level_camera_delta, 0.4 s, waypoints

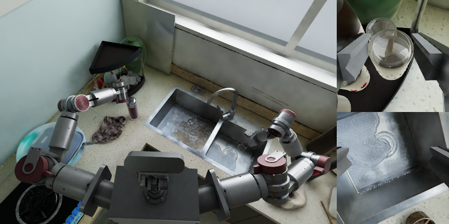R 460 1076 493, 1 95 30, 78 -20 60, 83. L -214 1080 974, 8 66 74, 99 0 -11, 46. Camera 1200, 2 84 54, 100 -2 0

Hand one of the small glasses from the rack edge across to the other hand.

R502498502500500500500 L500498501500500500488
